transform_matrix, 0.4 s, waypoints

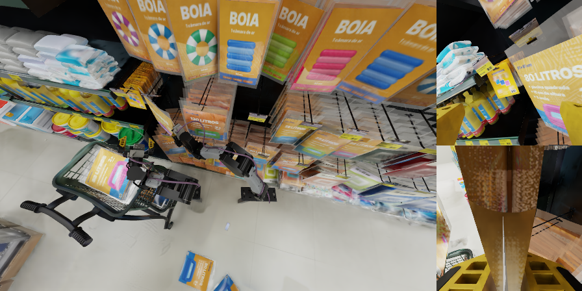R 331 288 1000, 64 73 -24, 74 -67 -6, 17. L 208 409 1148, 98 6 21, 16 -86 -48, 94. Camera -90 7 1731, 43 2 -90, 3 -100 -1
right matrix: 0.203 0.742 0.639 0.331 0.142 -0.668 0.731 0.288 0.969 -0.058 -0.241 1.000; gripper: 0.017
left matrix: -0.149 0.160 0.976 0.208 -0.502 -0.862 0.065 0.409 0.852 -0.480 0.208 1.148; gripper: 0.094

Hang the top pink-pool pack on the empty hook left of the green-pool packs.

right matrix: 0.217 0.772 0.598 0.358 0.135 -0.630 0.765 0.287 0.967 -0.085 -0.241 0.997; gripper: 0.000
left matrix: -0.149 0.160 0.976 0.208 -0.502 -0.862 0.065 0.409 0.852 -0.480 0.209 1.148
